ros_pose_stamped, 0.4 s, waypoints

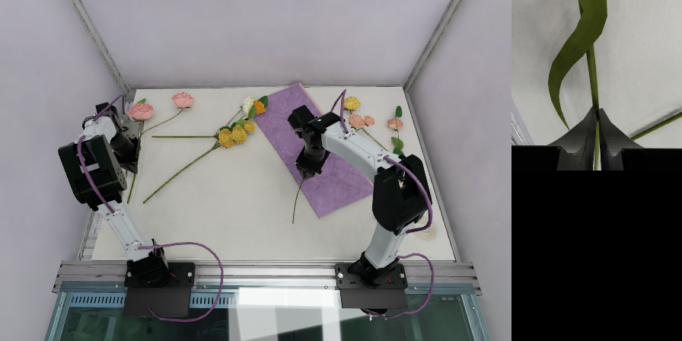R 288 -131 105, 17 -8 -98, 52 86 2, 4. L 345 444 43, 14 -2 -99, 0 -100 2, 4. Camera -172 7 950, 49 2 -87, 1 -100 -2
right_pose: {position: {x: 0.2881, y: -0.1310, z: 0.1050}, orientation: {x: 0.268, y: 0.959, z: -0.015, w: 0.095}}
right_gripper: {position: 0.0043}
left_pose: {position: {x: 0.3451, y: 0.4441, z: 0.0426}, orientation: {x: 0.998, y: 0.001, z: 0.070, w: 0.008}}
left_gripper: {position: 0.0037}

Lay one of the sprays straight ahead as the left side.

right_pose: {position: {x: 0.2866, y: -0.1318, z: 0.1051}, orientation: {x: 0.269, y: 0.958, z: -0.025, w: 0.096}}
right_gripper: {position: 0.0000}
left_pose: {position: {x: 0.3475, y: 0.4480, z: 0.0227}, orientation: {x: 0.997, y: -0.001, z: 0.080, w: 0.003}}
left_gripper: {position: 0.0000}
